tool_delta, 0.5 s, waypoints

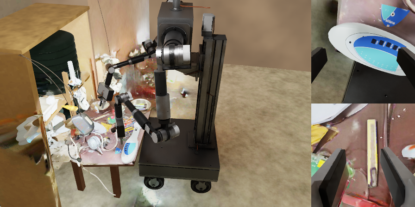R -408 1202 1726, -30 93 -23, -60 0 80, 29. L -214 1156 1301, 0 100 0, -20 0 98, 62. Base. Camera 1319, 0 56 83, 100 0 0

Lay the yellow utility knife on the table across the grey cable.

R409475433500500500501 L500500500500500500501 B500500500
